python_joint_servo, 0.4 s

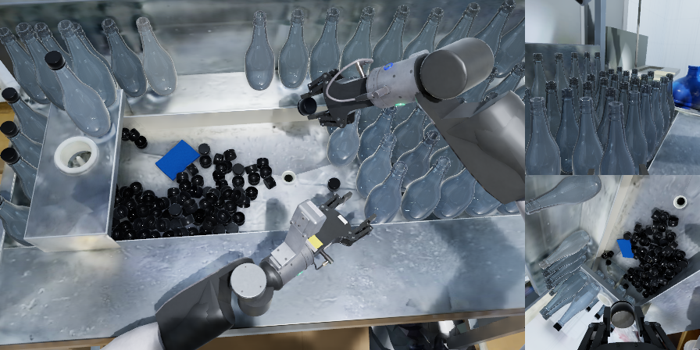R joints 116 46 -95 -77 -145 -4 -69, 537 -111 354, 34 59 -73, -77 -27 -57, 28. L joints -31 15 61 -108 -42 25 15, 420 -202 172, 57 -81 -15, -81 -58 7, 55. Camera 101 0 983, 44 -3 -90, -7 -100 0
right.servo_j([2.029, 0.809, -1.664, -1.347, -2.539, -0.071, -1.213])
right.gripper.move(0.028)
left.servo_j([-0.545, 0.256, 1.073, -1.893, -0.734, 0.439, 0.265])
left.gripper.move(0.055)

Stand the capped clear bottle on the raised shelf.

right.servo_j([2.032, 0.807, -1.665, -1.345, -2.539, -0.069, -1.213])
right.gripper.move(0.000)
left.servo_j([-0.555, 0.186, 1.087, -1.828, -0.714, 0.435, 0.297])
left.gripper.move(0.056)
